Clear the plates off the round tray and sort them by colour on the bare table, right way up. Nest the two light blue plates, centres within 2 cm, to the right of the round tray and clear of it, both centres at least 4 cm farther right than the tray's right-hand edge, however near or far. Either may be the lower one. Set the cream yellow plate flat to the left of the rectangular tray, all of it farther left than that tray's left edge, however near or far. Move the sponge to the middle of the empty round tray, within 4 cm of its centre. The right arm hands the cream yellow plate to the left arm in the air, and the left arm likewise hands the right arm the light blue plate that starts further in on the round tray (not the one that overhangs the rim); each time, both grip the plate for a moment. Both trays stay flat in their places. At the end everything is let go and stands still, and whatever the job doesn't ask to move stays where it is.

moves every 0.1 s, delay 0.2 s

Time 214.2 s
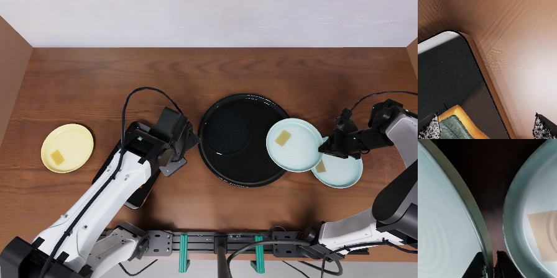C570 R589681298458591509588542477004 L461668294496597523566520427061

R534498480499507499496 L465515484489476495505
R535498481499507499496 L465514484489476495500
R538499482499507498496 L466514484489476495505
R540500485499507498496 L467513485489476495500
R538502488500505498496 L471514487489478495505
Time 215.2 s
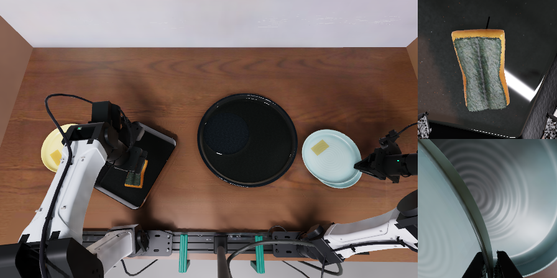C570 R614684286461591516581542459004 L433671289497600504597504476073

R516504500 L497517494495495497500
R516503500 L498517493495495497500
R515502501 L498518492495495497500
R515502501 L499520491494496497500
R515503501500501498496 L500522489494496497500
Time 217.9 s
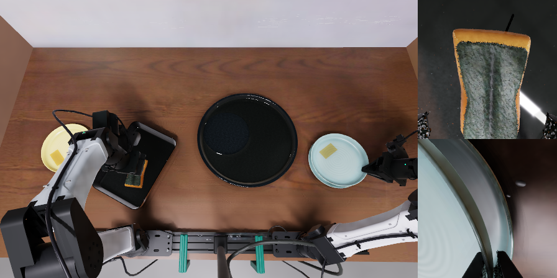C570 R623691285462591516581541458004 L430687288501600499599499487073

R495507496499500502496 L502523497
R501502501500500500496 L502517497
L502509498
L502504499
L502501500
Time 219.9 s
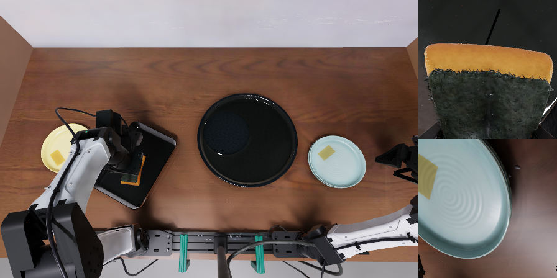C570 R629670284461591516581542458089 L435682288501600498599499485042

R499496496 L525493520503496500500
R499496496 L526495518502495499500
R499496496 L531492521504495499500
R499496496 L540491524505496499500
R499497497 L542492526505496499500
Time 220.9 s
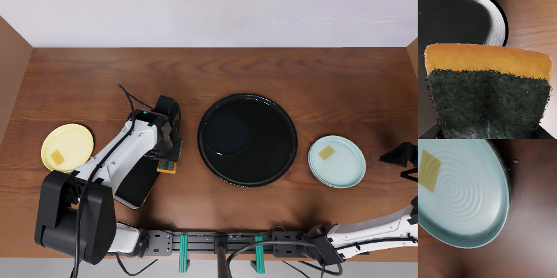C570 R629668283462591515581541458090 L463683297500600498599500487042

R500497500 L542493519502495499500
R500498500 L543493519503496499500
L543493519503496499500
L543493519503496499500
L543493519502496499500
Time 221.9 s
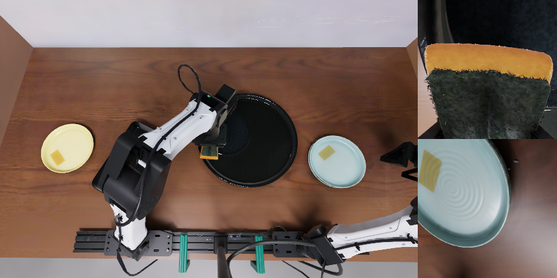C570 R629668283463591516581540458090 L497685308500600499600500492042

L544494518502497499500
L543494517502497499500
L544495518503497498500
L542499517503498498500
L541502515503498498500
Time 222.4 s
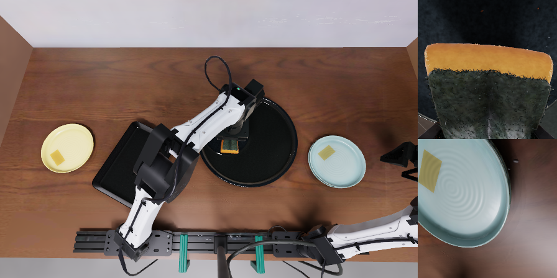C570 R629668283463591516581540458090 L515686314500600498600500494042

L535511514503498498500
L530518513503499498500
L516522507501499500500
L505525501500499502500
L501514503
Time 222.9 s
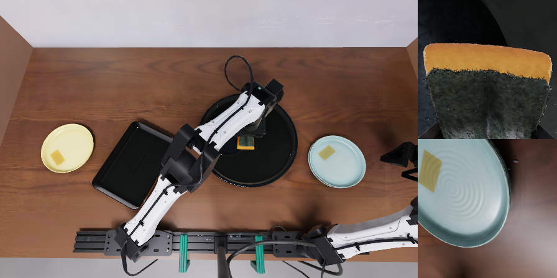C570 R629668283463591516581540458090 L526693318500600499600500496042

L498506503
L497503502
L497503502
L500497504501500500532
L502492506502500499532
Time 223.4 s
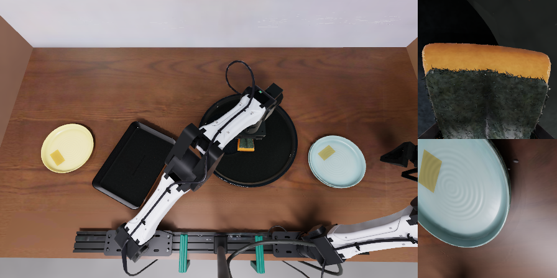C570 R629668283463591516581540458090 L527697318500600498600500497042

L502491507502500499517
L503490507
L504475507504500498513
L504462507504500497513
L504454508505500496506
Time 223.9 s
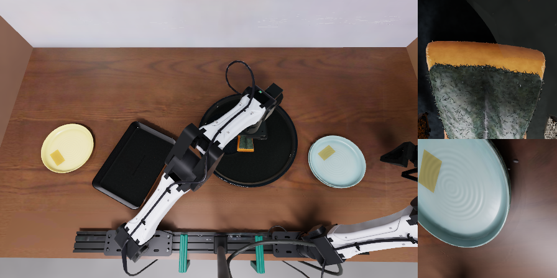C570 R629668283463591516581540458090 L527697318500600498600500497076

L507456511507500494500
L502457506506500495505
L498458501505500497505
L496459499504500497500
L495464499503500498500
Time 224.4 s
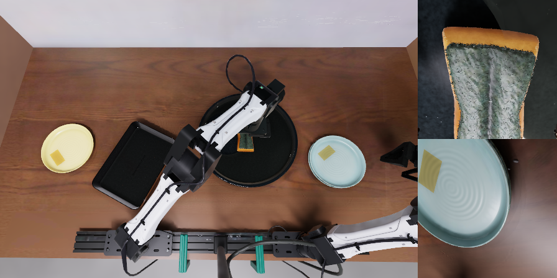C570 R629668283463591516581540458090 L526690317499600498600501497088

L495471499
L495476498
L496476499503500498500
L495475498
L495474498503500499500
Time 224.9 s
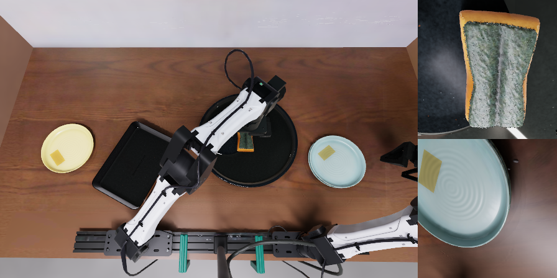C570 R629668283463591516581540458090 L525685315499600497600501497089

L495475497
L496477499
L497479501503500498500
L497480502
L497482502
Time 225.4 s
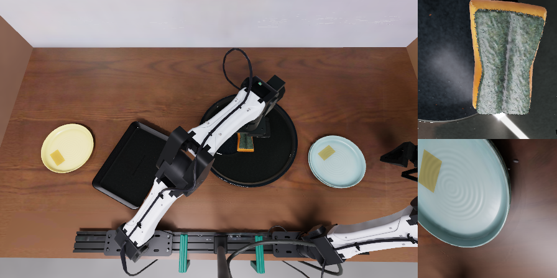C570 R629668283463591516581541458090 L524682314499600497600501497089

L498482501
L498481501503500499500
L499483502
L500489503
L501495503
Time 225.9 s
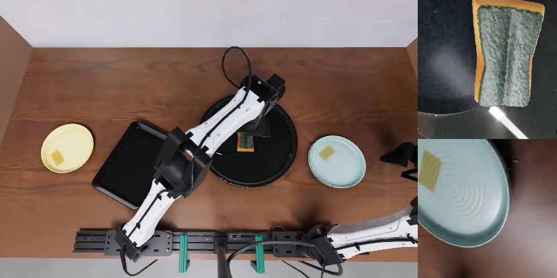C570 R629668283462591516581541458090 L523680314499600498600501497089

L502497503
L502497503
L502497504
L501497503
L500499502
hold
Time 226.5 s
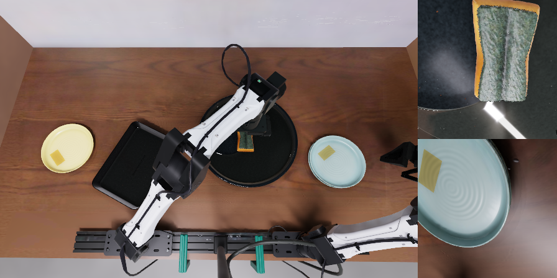C570 R629668283462591516581541458090 L523678314500600499600500497089

hold
hold
hold
hold
hold
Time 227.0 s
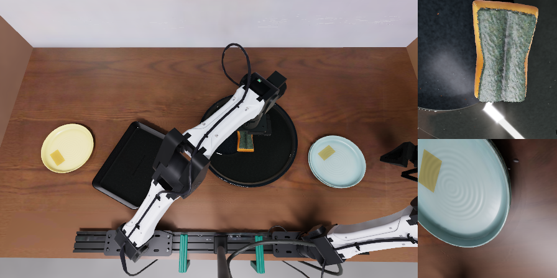C570 R629668283462591516581541458090 L523677314500600499600500497089

hold
hold
hold
hold
hold
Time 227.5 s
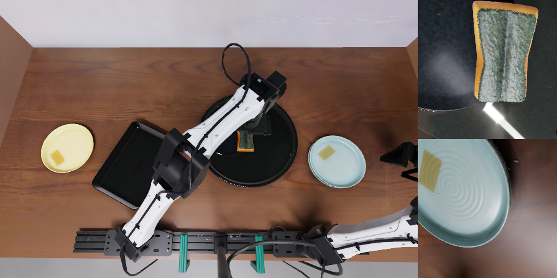C570 R629668283462591516581541458090 L523677314500600500600500497089

hold
hold
hold
hold
hold
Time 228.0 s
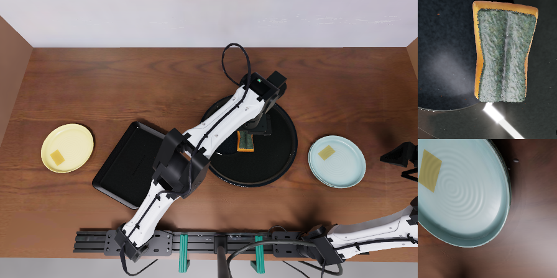C570 R629668283462591516581541458090 L523677314500600500600500497089

done
